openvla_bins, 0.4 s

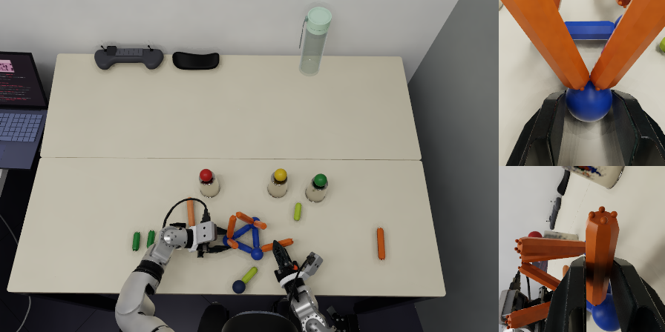R 72 204 971, -33 -76 56, 38 44 81, 16. L -59 199 1011, 88 13 46, 8 91 -41, 34. Camera 1020, -1 -42 -91

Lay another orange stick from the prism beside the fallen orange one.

131 127 127 128 128 128 0 128 128 128 128 128 128 0
